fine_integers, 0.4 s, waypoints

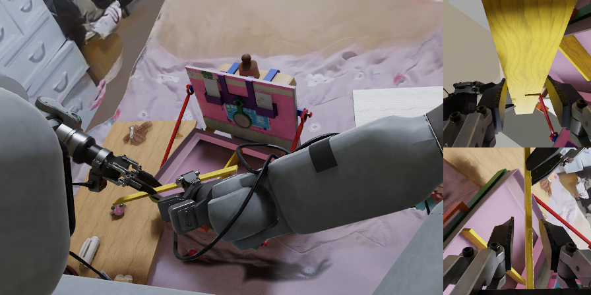R 374 105 275, 52 63 -58, 58 24 78, 28. L 380 175 261, -20 -85 -49, 77 18 -61, 38. Camera 1 -193 860, 61 29 -74, 19 -96 -22
37404,10500,27466,12519,23261,13390,2772,37960,17459,26140,12182,21800,-13940,3757

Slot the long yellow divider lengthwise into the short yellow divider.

38529,11318,26669,12420,23208,13337,2840,37949,17453,26160,12190,21801,-13951,1
